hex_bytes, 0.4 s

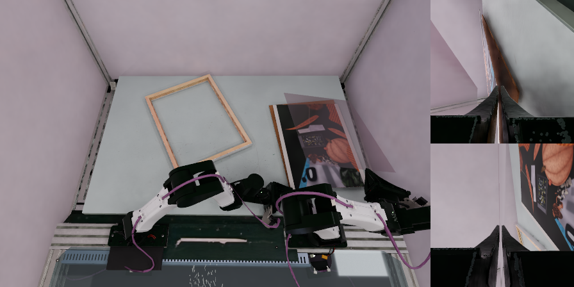R 485 780 334, 25 26 93, -17 96 -22, 2. L 254 926 324, 97 25 -8, -25 97 -3, 2. Camera 959, -2 87 50, 100 2 0

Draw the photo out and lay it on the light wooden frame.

800800800800800800FFF80280480480680D80BFFF
